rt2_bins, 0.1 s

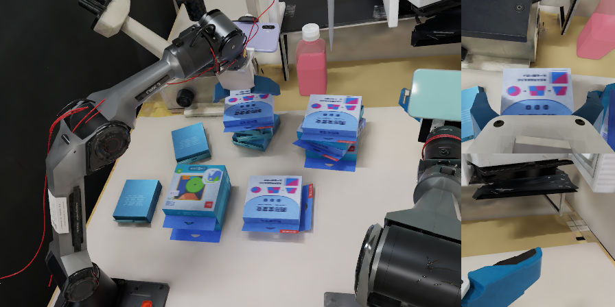R 370 -379 166, 93 -24 -29, -25 -97 1, 128. L 454 24 132, 53 2 -85, 8 -100 2, 128. Camera -256 -188 761, 62 26 -74, 16 -97 -21

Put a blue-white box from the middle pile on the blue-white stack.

0 128 128 128 128 128 128 1 127 128 121 129 129 128 0
